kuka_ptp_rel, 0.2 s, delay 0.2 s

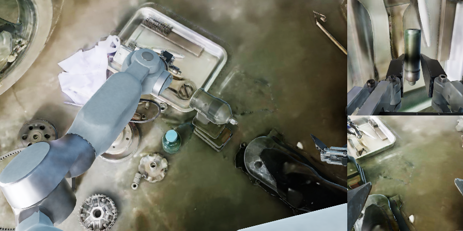R joints -120 54 45 113 30 -3 -11, 297 -341 239, 79 20 -58, 25 -97 1, 101. L joints 17 -81 47 -46 -138 1 -35, 595 -24 69, 38 -27 -89, 63 -63 46, 20. Camera 112 71 1203, 29 -7 -96, -22 -97 0

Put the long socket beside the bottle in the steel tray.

L: PTP_REL {A1 -0.08, A2 -1.41, A3 0.12, A4 3.00, A5 0.15, A6 0.89, A7 1.15}
L: GRIP(33.3)
